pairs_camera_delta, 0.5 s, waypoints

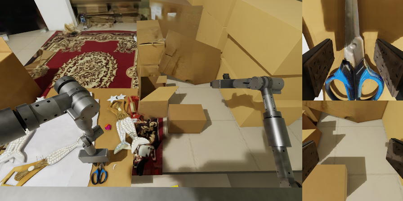R 400 -97 849, -1 -10 99, 100 -2 1, 78. L -314 391 889, -1 68 73, 100 -3 5, 44. Base. Camera 956, 1 -68 -73

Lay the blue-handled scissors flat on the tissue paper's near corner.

R: position x=+0 y=+0 z=+0 rotation rx=+0.0 ry=-0.1 rz=+0.0 | L: position x=+0 y=+6 z=+7 rotation rx=+0.1 ry=-0.1 rz=-0.3 grip=-1 | base forward=+0 left=+0 turn_left=+0.0
